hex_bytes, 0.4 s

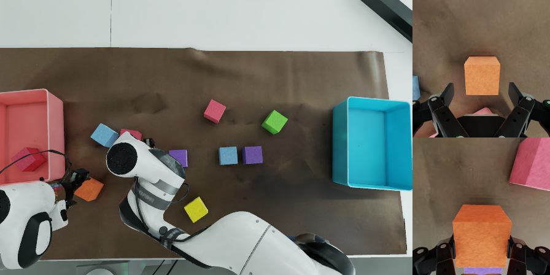R -162 833 24, 1 100 1, -7 0 100, 61. L -400 807 -75, 0 100 1, -46 0 -89, 87. Camera 899, 3 99 13, 100 -3 0

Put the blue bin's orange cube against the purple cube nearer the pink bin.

7A77F986E800800800C1780A80F8D17FA803809000
